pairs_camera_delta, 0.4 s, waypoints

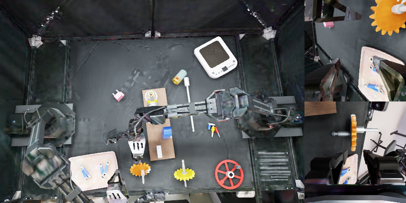R -67 236 931, -11 86 51, 13 52 -85, 29. L -124 293 874, 0 -64 77, 18 76 63, 53. Camera 1053, 0 -23 -97

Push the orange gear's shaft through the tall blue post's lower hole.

R: position x=-3 y=+38 z=+27 rotation rx=+6.2 ry=+3.3 rz=-2.9 grip=-1 | L: rotation rx=+0.0 ry=-0.1 rz=+0.0 grip=+1
